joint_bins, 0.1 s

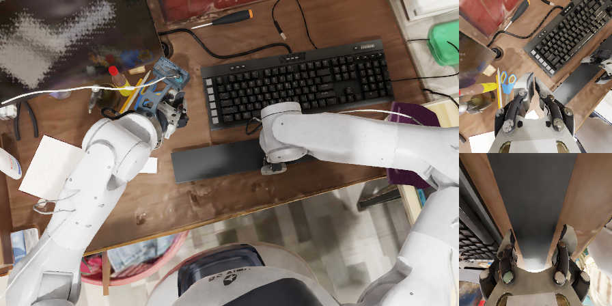R joints 2 -44 -17 -110 167 18 -75, 375 -159 17, 6 0 -100, -100 7 -6, 72. L joints 48 -68 -50 -102 41 0 -71, 506 14 148, 49 -53 -69, -74 -67 0, 0. Camera 169 -6 1081, 21 -5 -98, -25 -97 0

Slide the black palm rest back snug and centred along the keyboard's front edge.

130 134 127 126 126 132 129 111 123 124 134 134 130 131 131 0
